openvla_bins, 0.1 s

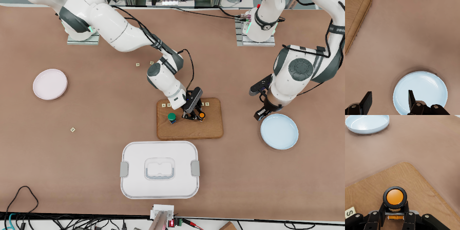R 137 4 1069, 61 55 57, -51 82 -24, 31. L 409 -2 949, 8 38 92, 84 -52 15, 62. Camera 1082, -1 -30 -95

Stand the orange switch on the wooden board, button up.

128 128 128 128 128 129 178 128 128 128 128 128 128 178
